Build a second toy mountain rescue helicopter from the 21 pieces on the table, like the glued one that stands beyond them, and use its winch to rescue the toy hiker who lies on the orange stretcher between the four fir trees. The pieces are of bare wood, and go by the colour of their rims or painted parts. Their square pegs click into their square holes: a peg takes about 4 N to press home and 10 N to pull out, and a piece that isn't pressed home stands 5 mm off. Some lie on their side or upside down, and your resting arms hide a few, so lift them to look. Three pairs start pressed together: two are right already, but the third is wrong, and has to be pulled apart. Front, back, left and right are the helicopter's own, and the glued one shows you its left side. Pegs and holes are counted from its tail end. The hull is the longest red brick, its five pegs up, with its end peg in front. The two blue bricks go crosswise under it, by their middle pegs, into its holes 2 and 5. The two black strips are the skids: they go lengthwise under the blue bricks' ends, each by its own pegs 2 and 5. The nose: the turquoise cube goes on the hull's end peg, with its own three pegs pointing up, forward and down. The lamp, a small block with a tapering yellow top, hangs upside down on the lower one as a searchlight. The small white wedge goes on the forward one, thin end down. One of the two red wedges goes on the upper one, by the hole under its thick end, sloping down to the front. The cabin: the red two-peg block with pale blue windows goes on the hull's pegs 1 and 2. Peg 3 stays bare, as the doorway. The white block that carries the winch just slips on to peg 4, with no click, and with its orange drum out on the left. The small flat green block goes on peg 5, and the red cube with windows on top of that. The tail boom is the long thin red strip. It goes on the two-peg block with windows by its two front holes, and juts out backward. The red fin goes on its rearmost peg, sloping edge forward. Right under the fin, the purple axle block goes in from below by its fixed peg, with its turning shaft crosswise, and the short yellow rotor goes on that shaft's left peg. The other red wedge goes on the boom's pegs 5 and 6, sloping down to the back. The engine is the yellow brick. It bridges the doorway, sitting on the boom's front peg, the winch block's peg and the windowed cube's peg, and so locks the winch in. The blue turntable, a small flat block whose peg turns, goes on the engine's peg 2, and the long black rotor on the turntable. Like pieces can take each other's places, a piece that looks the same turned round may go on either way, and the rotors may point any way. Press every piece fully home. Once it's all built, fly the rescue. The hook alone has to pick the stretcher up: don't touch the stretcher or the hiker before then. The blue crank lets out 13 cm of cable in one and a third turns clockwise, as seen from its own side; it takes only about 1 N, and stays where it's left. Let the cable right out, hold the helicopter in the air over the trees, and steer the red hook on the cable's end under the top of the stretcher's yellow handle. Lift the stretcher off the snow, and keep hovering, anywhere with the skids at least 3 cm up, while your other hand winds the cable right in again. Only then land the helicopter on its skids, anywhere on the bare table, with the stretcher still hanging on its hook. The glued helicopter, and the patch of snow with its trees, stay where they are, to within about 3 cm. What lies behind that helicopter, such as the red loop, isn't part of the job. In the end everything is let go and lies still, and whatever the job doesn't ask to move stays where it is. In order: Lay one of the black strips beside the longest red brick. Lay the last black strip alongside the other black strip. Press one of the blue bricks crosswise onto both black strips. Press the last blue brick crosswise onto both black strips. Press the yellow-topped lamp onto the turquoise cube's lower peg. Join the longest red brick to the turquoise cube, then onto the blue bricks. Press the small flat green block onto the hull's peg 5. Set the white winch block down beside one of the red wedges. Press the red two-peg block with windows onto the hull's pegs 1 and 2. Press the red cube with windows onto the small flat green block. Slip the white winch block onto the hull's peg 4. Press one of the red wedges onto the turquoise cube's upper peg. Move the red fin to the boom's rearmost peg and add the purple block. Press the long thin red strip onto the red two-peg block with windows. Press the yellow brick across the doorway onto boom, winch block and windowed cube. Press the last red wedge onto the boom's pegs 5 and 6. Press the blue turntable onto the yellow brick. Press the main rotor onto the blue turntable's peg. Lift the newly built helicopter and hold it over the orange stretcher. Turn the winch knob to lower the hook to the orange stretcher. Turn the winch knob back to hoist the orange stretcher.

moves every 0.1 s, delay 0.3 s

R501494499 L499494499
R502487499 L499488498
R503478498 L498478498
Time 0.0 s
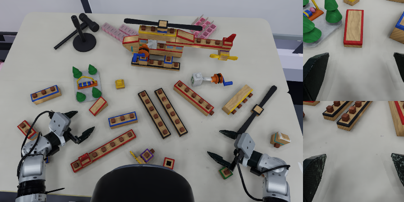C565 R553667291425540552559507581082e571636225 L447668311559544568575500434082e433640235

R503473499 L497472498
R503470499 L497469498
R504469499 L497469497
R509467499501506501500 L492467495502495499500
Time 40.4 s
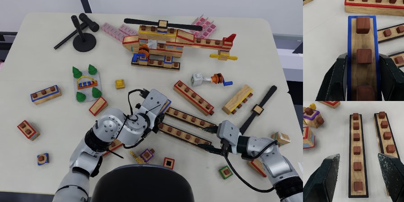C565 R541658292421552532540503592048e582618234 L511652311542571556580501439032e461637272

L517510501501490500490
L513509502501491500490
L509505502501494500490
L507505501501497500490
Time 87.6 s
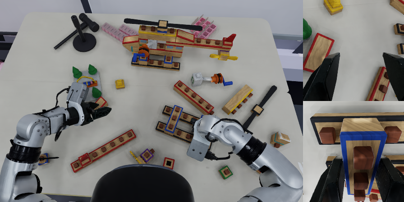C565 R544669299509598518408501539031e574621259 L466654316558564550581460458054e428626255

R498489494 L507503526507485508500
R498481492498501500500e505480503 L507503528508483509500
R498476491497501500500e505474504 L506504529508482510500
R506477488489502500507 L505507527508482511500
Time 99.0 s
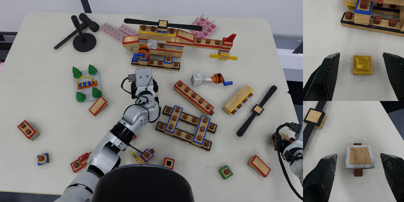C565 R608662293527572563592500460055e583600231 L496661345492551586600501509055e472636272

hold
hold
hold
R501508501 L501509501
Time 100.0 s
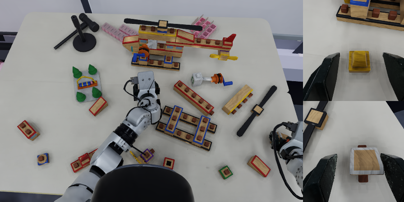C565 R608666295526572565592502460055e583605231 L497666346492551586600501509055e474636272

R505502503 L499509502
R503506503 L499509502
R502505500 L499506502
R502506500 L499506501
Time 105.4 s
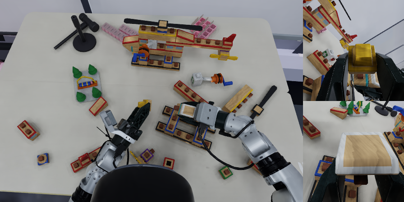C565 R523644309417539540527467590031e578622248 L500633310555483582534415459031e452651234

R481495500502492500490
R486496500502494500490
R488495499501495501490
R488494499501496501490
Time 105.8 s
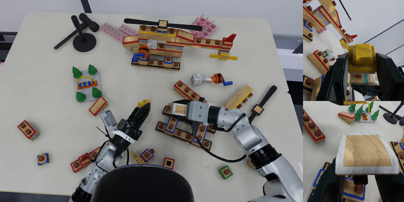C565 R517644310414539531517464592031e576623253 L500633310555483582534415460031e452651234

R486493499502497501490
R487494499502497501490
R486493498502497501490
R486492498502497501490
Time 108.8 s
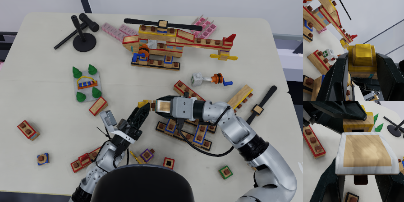C565 R506639310412539526510462592031e572623259 L500633310555483582534415460031e452651234

R497501499
R498501499 L501500499
R497500499500499500490 L502501499500501500490
R497499499 L503501499
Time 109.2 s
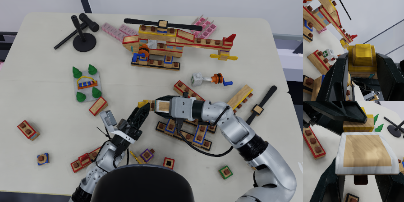C565 R506638310412539526510462592031e572623260 L500633310555483582534415460031e452651234

R497498498 L503502498500502501490
L503502499
L503502499
L502502500
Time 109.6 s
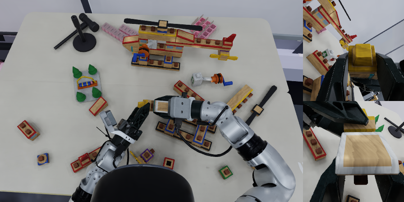C565 R505638310412539525509462592031e572623260 L500633310555483581533415459031e452651234

L501502500
L501502500
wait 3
R495496499501498502490 L503503498499501501490
R491493497501497503490 L505504497498502501490
R488490495502496504490 L507505496498504502490
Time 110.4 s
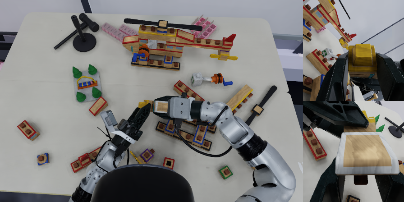C565 R505638309412540525509462592031e572623260 L500633310556483581533415459031e452651234

R486489494502496504490 L510507494497505502490
R487488493502497505490 L511508494497505502490
R487487492501497506490 L513509493497506502490
R489488493502495504490 L513508493497506502490
R490488493503494502490 L512508493498506502490
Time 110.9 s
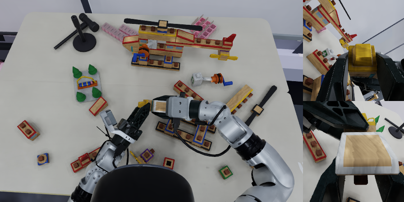C565 R503638309412539525510462592031e571623261 L500633310556483581533415459031e451651234

R489489493503492504490 L512508493498506502490
R489490493503492507490 L512509493497506503490
R490490493503494507490 L512510493497506503490
R490489493503496505490 L513509492498506503490
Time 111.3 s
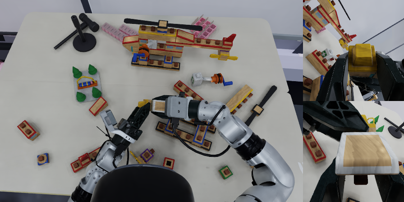C565 R503637309412540526510462592031e571623261 L500632310556483581533415459031e451651235

R495493496502498501490 L507504495499503501490
R498497498501499500490 L502501498500501500490
R499499499501499499490 L499500499500500500490
R501502500500500499490 L497499501501498500490
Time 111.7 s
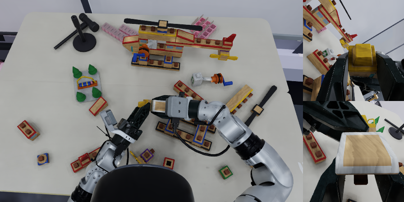C565 R503638310411539525510463592031e571624261 L500633310556483581533415460031e451651235

R503504501500501498490 L495497502
R505505502500502498490 L494497502502497500490
R506507503499502497490 L493496502502497499490
R505506503499502497490 L493496502502496499490
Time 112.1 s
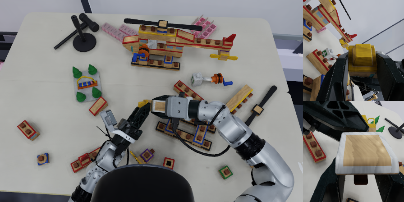C565 R503638310412540525510462592031e571623261 L500633310556483581533415460031e452651234

R505506503499502498490 L493496503502497500490
R503504502499501499490 L496498501
R502502500500500500490 L498499500501499501490
R502502500 L499500500
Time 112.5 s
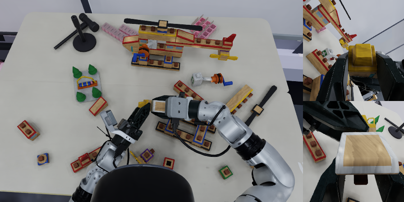C565 R503638309412540526509462592031e571623261 L500633310556483581533414460031e452651234

R502502500
R502502501
R502502501
R502502501
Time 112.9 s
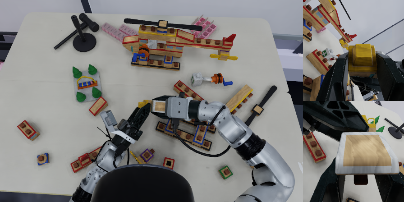C565 R503638309412540526509462592031e571623261 L500633310556483581533415459031e452651234

R502502501
R502502501
R501502501
R501501501
hold
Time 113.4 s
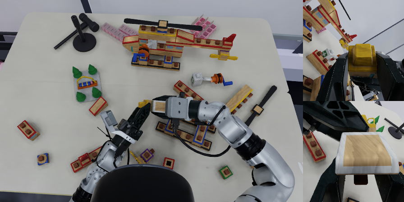C565 R503638309412540526509461592031e571623261 L500633310556483581533415459031e452651234

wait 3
R496496498500498502490 L504502497499503501490
R491491495501496504490 L510505495498506501490
R488488493502495505490 L514508493497507502490
R487485491503494506490 L518509491496509502490
R486484491503494507490 L518510491496509502490
R485483490503493507490 L519511490496510503490
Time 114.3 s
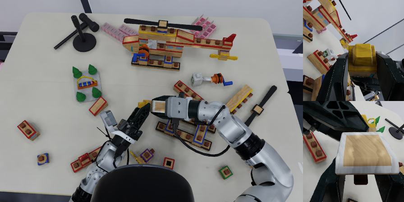C565 R503638309412539525509462592031e571624261 L500633310555483581534415459031e452651234

R485484490502495508490 L519511490496509503490
R486484490501497508490 L518511490496509503490
R486484490502496505490 L518511490496509502490
R486483490504494502490 L518510490496509502490
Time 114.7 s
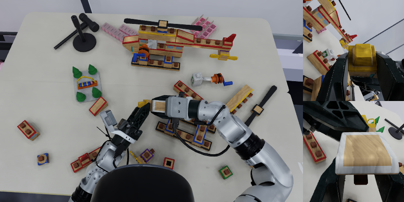C565 R503638309411539525509462592031e571624261 L500633310556483581534415459031e452651234

R486484491505490503490 L518510491497509502490
R486485491505488506490 L518511490496509503490
R486485491505490510490 L518512490496509503490
R486485490504493512490 L519511490496509503490
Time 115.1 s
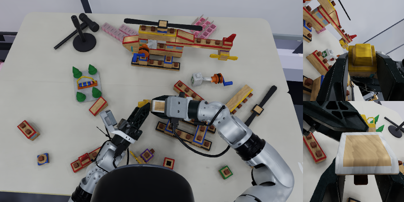C565 R503638309412541526510463592031e571623261 L500632310556482581533415459031e452651234

R486484490504495509490 L519510490497509503490
R486483490504495505490 L518510490497509503490
R491489493503497501490 L511505493498506501490
R495493496502498500490 L505502496499503500490
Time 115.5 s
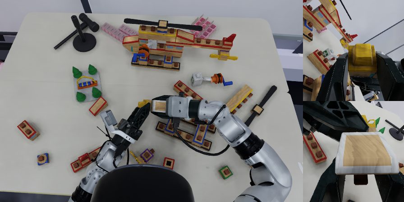C565 R503638310411538524509463592031e571624261 L500633310556484581534415460031e452651234

R498497498501499500490 L501500499500501500490
R498498499 L501500499
R500500500501500499490 L500499500501500500490
R502502502501501498490 L497498501501499499490
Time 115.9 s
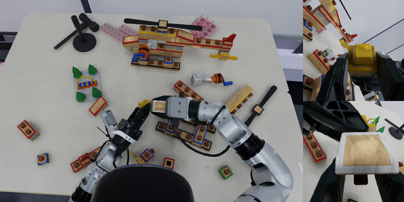C565 R503638309411539525510463592031e571624261 L500633310556483581534415460031e452651234

R504504503500502497490 L495497502501498499490
R505505504500502497490 L493496503501497499490
R505505503499503497490 L494496503501497499490
R505505503499502498490 L494496503501497499490
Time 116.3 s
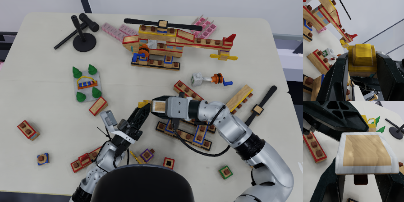C565 R503638309411539525509462592031e571623261 L500633310556483581534415459031e452651234

R503503502500501499490 L497497502501499499490
R502500501 L499498500501500500490
R501499499500500500490 L500499500
hold
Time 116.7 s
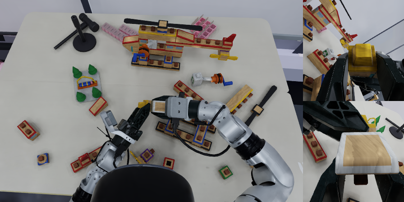C565 R503638309412540525509462592031e571623261 L500633310556483581534415460031e452651234

hold
R502501501
R502501501
hold
